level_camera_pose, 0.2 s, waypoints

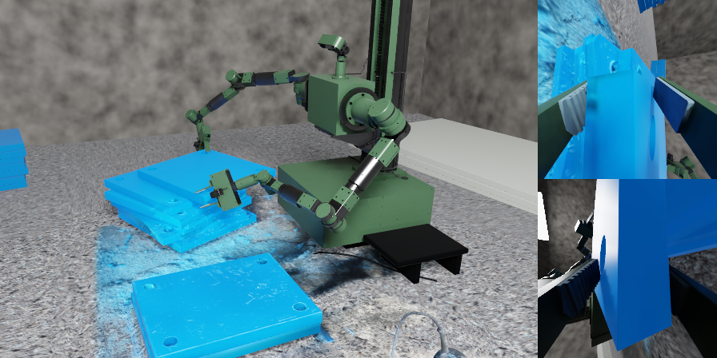R -325 722 2347, 23 41 -88, -30 90 33, 60. L -273 732 1772, -89 42 19, -35 -89 30, 58. Camera 965, 0 34 94, 100 0 0
R419681837523541412470590533060 L432683693411542519465411530058

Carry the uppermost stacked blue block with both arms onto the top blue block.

R419680837521539410468589531019 L431681693410539521468410530017
